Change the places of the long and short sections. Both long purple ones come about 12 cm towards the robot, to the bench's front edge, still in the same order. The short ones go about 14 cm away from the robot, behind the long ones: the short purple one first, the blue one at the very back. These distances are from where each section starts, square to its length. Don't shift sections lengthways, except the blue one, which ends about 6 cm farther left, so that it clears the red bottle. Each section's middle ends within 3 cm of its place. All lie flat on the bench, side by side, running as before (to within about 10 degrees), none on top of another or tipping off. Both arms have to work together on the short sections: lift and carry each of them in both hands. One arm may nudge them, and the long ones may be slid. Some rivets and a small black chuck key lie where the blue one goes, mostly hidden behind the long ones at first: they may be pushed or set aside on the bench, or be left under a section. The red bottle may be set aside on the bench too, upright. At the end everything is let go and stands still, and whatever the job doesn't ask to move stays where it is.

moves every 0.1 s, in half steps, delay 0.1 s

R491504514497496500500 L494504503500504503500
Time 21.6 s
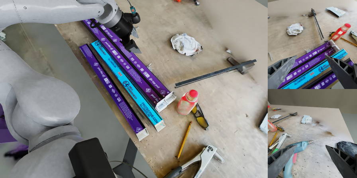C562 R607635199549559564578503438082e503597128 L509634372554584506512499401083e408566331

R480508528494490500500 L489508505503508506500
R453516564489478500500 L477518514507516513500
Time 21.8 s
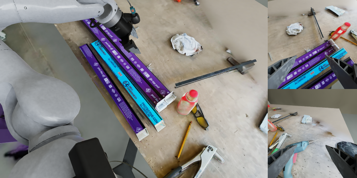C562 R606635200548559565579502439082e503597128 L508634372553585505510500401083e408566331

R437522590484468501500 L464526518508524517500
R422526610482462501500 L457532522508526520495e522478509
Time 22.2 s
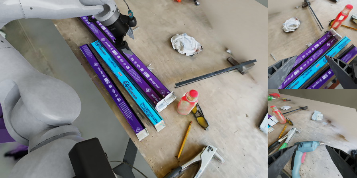C562 R594639218535567566590496457082e510594128 L501639376543590502492506400080e411563333

R414530621479458501495 L454534524511530523500
R414528621480458500494 L454534522511528523500
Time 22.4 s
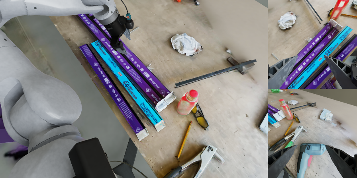C562 R586642229526572565595493470079e518593129 L496643378535594502480509402076e413561334

R411528621480458500500 L454534522508528523500
R409530620479456501500 L454534522508530523495
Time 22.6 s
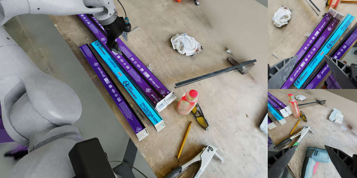C562 R578645241518576562598491483076e530591132 L491646381527596502469511405076e415560335

R408528621479454501500 L456534523509530524495
R411528621479456498495 L454534522509530524495
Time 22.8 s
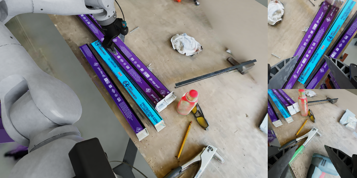C562 R568649255507582557600491501075e547589142 L485650384517598504455511411071e417560336

R412528620479456498495 L454534522508530523500
R409530620477454499495 L453536520508530523500
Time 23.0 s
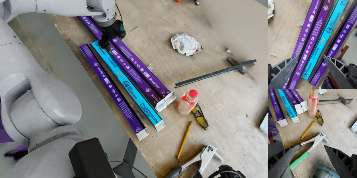C562 R562651263501585553599491512072e558587152 L482653386512599505447510416070e419560337

R412528620479456501500 L453536520508530523500
R411528621480456500500e563454702 L453534520508530523495
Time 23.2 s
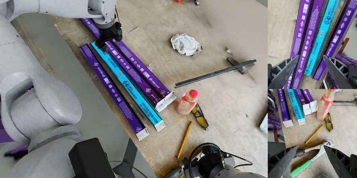C562 R554654275494589546596493526070e568585169 L477656388504600508437509422069e420559338

R411530618480456500500e532444710 L454534522509528521495
R420536613482462495495 L459540520508526520495
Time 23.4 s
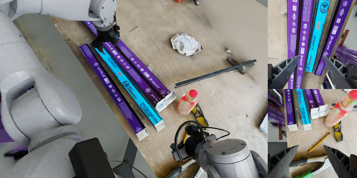C562 R545657286487591538591496540069e574581188 L472659391497599511429506430066e422559339

R421542608483468497495 L459548517507522519500
R427552586487478498500e470488651 L470554512503514511500
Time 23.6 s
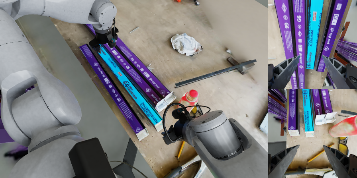C562 R538660298484594531586498551067e574578207 L468663393492598515422503437063e423560340

R443556571493486498500e463490621 L477554511501508507500
R466542543497492497500 L487540507
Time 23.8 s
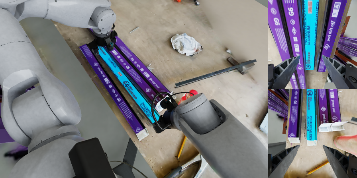C562 R530667308482595526582500557065e571578222 L465669395489598518419501441063e424562342

R478528526 L491528503
R487516510e488492522 L496514504
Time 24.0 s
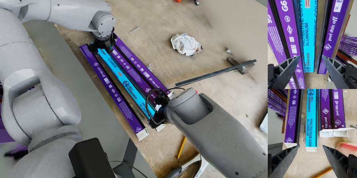C562 R529669310483595526581499558065e569577227 L465671395488598517419501441063e424564343

R494506503e493486513 L497506500
hold
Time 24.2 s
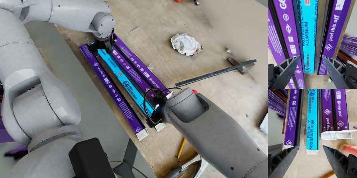C562 R527670311482595526581500558065e568577229 L464672396488598517419501441063e424564343

hold
hold
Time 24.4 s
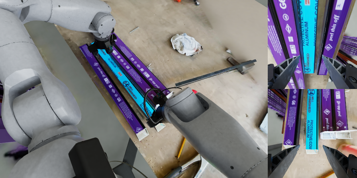C562 R528670311482595526581500558065e568577229 L464672396488598517419501441063e424564343

hold
R501518501
R503534503
R501550501
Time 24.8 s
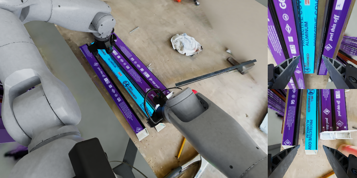C562 R528672311482595526581499558065e568577230 L464673396488598517419500441063e424564343

R500556500e491514522
R497550497e490508521
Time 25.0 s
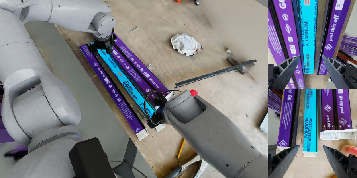C562 R528677312482595526581499558065e568580231 L464673396488598517419500441063e424564343

R499536496
R497518500499500501465
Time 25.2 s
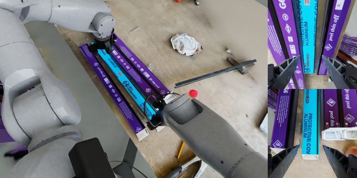C562 R528681311482595526581499558065e567580233 L464673396488598517419500441063e424564343

R497508500499500501465
R500502500500500500478
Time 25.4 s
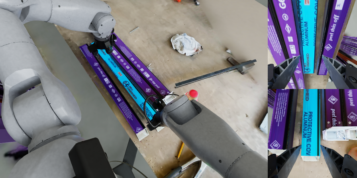C562 R528683311482595525581500558050e566581233 L464673396488598517419500441063e424564343

R500500500500500500485
R500500500500500500485
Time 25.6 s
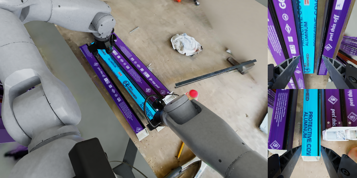C562 R528683311482595525581500558046e566581234 L464673396488598517419500441063e424565343

R500502500500500500485
R497502497 L500504500
R493500496500498500490 L500506500
R492500494 L500506500500498500492
R489502491 L500506500500496500492
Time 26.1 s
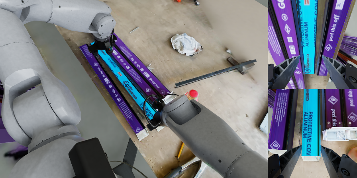C562 R528683311482595525581500559046e566581234 L464673395488598517419500441061e424565343

R492502494 L500504503
R494502494e497494503
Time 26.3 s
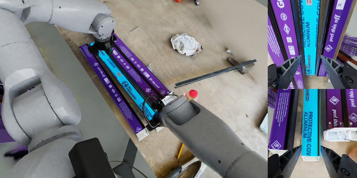C562 R527683311482595525581499559046e566581233 L464674395488598517419500441056e424565344

R496502496
hold
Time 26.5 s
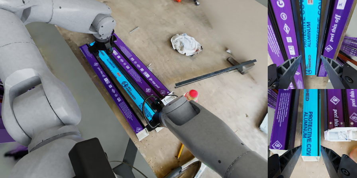C562 R527683311482595525581500559046e566580234 L464674395488598517420500440056e424566344

hold
hold
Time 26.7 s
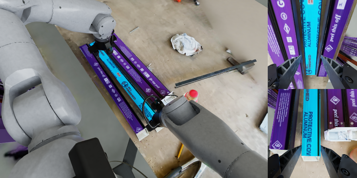C562 R527683311482595525581500559046e566580234 L464674395488598517420500440056e424566344

hold
L501508501
L504518502500502500500
L503520500
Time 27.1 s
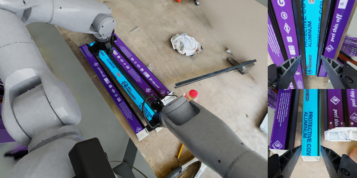C562 R527683311482595525581500559046e566580234 L464675396488598517420500440056e425567344

L501518499
L501520501
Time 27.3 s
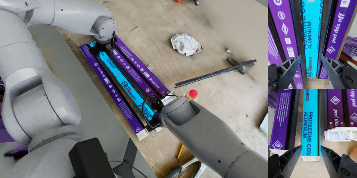C562 R527683311482595525581500559046e566580234 L465677396488598517419500441056e425568345

L500522500
L500524500
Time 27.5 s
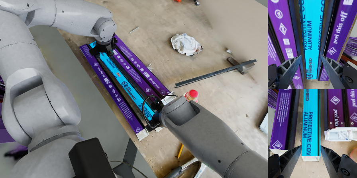C562 R527683310482595525581500559046e566580234 L465679396488598517419500441056e425570345

L499524501
Re496490504 L500514500500500500474
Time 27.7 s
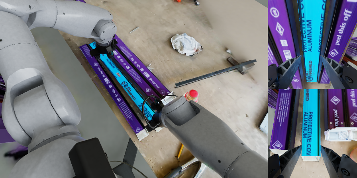C562 R527683310482595525581500559046e566580234 L464681396488598517419500441056e425571346

Re496490504 L500504500500500500474
L501500501500500500485
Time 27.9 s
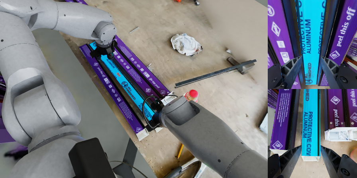C562 R527683310482595525581500559046e566579234 L464683395487598517419500441046e425572346

L501500501500500500484
L501500501501500499484
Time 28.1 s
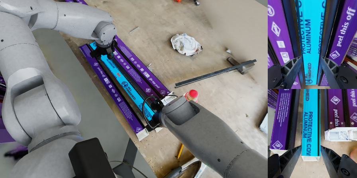C562 R527683310482595525581500559046e566579234 L464683396487598517419500441046e425572346

hold
hold
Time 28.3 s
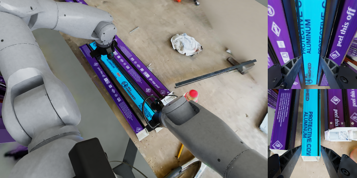C562 R527683310482595525581500559046e566579234 L464683396487598517419500441046e425572346

hold
hold
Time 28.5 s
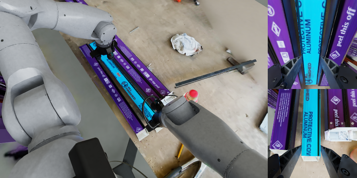C562 R527683310482595525581500559046e566579234 L464683396488598517419500441046e425572346

R500484500 L501484501
R500468500 L501468501
R501434501 L504432504
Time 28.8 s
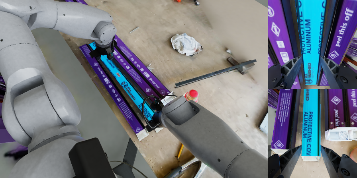C562 R527682310482595525581500559047e566578234 L464681395488598517419500441046e425570345

R501408501 L504408504
R504406516 L504406516
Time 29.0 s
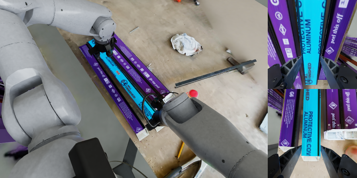C562 R527675310482595524581500559047e566574233 L464675395487598516419499441046e425566344

R504418524 L502420526
R506450555e471466530 L503450555
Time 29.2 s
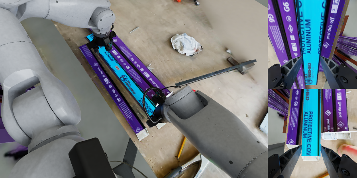C562 R527667311482595524581501559046e565569232 L464666396487598516420499441046e424562342

R507476582e458484557 L504476582
R506492605501498499490 L503494602
